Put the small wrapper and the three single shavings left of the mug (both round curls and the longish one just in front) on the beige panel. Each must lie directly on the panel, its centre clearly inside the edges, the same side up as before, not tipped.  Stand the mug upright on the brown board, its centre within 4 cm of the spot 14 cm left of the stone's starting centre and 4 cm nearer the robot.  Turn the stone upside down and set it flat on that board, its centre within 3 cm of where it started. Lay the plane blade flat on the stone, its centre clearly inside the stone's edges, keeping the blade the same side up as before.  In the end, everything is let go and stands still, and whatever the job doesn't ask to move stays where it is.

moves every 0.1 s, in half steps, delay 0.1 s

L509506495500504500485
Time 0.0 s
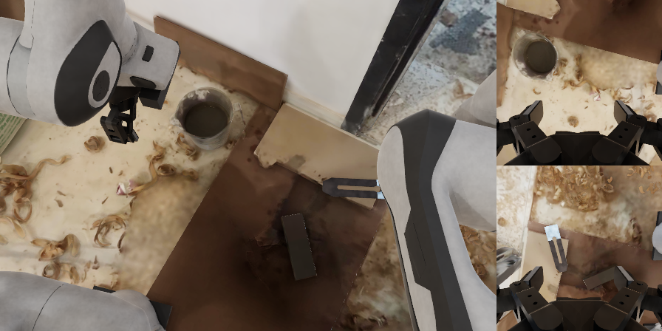C570 R572665300500600500473500404085e542579186 L460661330501600502476502403085e431578214

L517514488500508500485
L541532472500520500489
L563550458500530500500
L591576437500544500500
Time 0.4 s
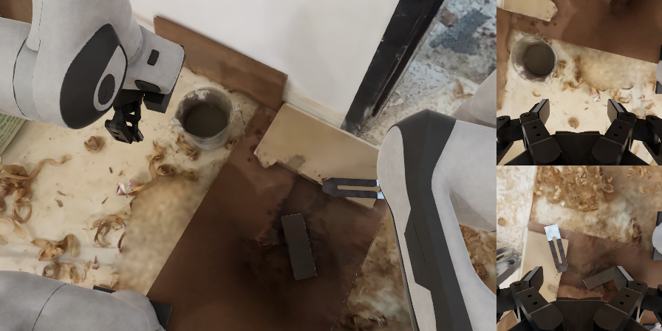C570 R572665300500600500473500404085e542579186 L464663328500600501470501405070e429578215

L613592423500552498500
L624604410500560498500
L628610407500562496500
L631612405500564496500
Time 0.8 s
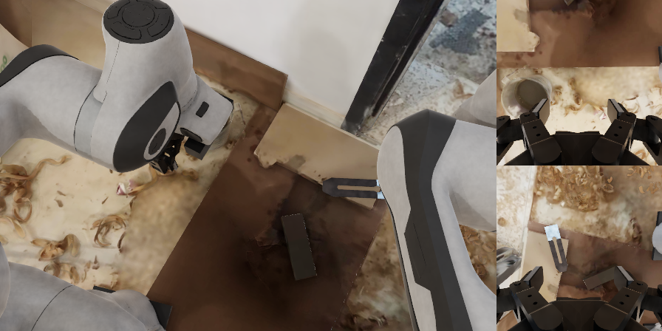C570 R572665300500600500473500404085e542579186 L481676316500600501445501417070e426578217

L630614409498566498500
L630616409498566500500
L632616411496566500500
L634620411494564499500
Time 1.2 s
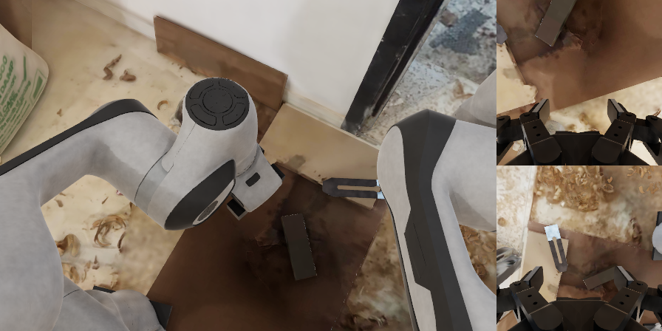C570 R572665300500600500473500404085e542579186 L500691303500600503420502440070e428575225

L634620411494564501500
L627622419492558501500
L622620426492554501500
L607614443492542501500
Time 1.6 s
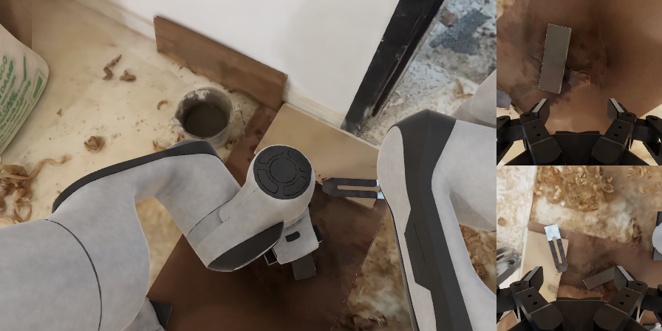C570 R572665300500600500473500404085e542579186 L518706290501600503406502466070e440571240

L591612457492534503500
L569598473494522501500
L552588483494510501500
L535566492
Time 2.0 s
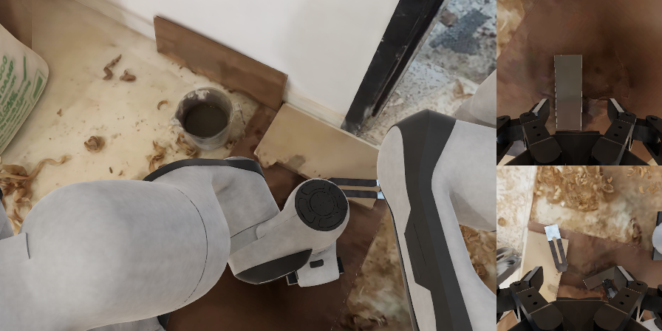C570 R572665300500600500473500404085e542579186 L528719284500600501402501481070e455572254

L524550497
L518532502
L512520503
L508512505
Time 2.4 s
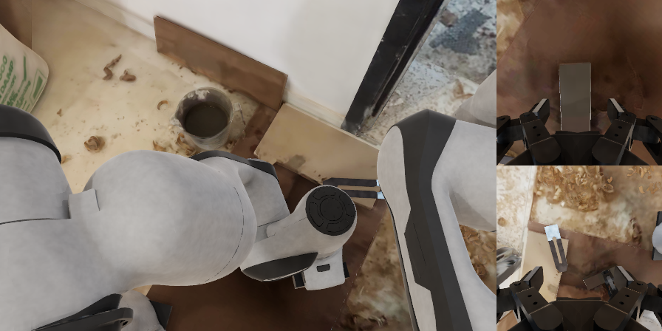C570 R572665300500600500473500404085e542579186 L530724283500600500402500482070e462574260

L506510505
L506510505
L504510504
L504510502
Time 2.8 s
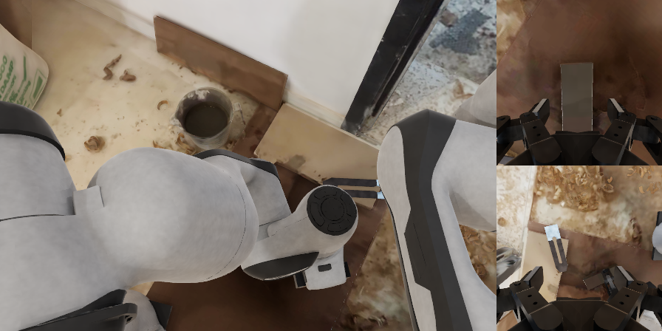C570 R572665300500600500473500404085e542579186 L531724283500600500402500481070e462574261

L502508502
L502506500
hold
hold
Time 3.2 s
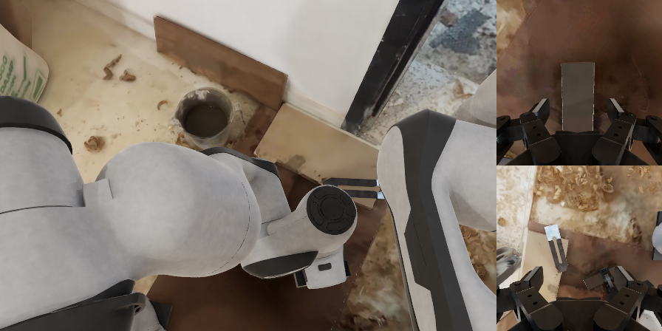C570 R572665300500600500473500404085e542579186 L531726284500600500402500481070e463575262

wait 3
L500502500
L500508500
L500522500
L498536500
